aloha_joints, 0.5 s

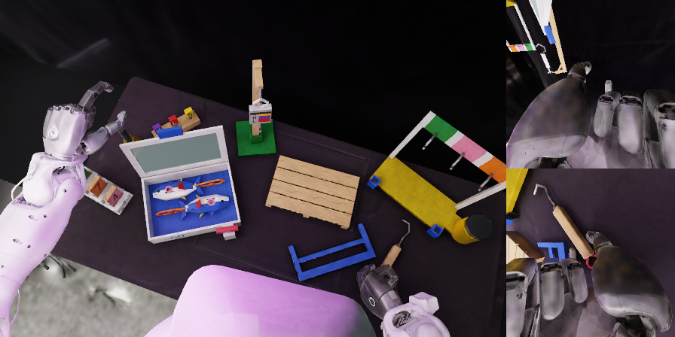R joints -19 -48 86 114 136 -20 26, 345 -272 17, 72 -26 -64, -34 -94 0, 36, tips -53 -71 197, -50 -118 197, -27 -77 97, -7 -80 91, 11 -88 81. L joints -11 -63 101 97 -98 -38 12, 484 431 311, 87 -35 -34, 48 49 73, 48, tips -53 67 196, -52 123 196, -27 77 97, -6 80 92, 12 87 83. Camera 179 28 1032, 32 10 -94, 28 -96 0
[-0.200, -1.098, 1.755, 1.687, -1.702, -0.661, 0.212, 0.49, -0.053, 0.067, 0.196, -0.052, 0.123, 0.196, -0.027, 0.077, 0.097, -0.006, 0.080, 0.092, 0.012, 0.087, 0.083, -0.332, -0.839, 1.506, 1.997, 2.381, -0.343, 0.451, 0.39, -0.053, -0.071, 0.197, -0.050, -0.118, 0.197, -0.027, -0.077, 0.097, -0.007, -0.080, 0.091, 0.011, -0.088, 0.081]

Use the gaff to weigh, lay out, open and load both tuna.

[-0.200, -1.098, 1.755, 1.687, -1.702, -0.661, 0.212, 0.52, -0.053, 0.067, 0.196, -0.051, 0.123, 0.196, -0.027, 0.077, 0.097, -0.006, 0.080, 0.092, 0.012, 0.087, 0.083, -0.311, -0.853, 1.479, 1.975, 2.383, -0.341, 0.432, 0.00, -0.048, -0.080, 0.194, -0.045, -0.107, 0.194, -0.027, -0.077, 0.097, -0.007, -0.080, 0.091, 0.011, -0.088, 0.081]
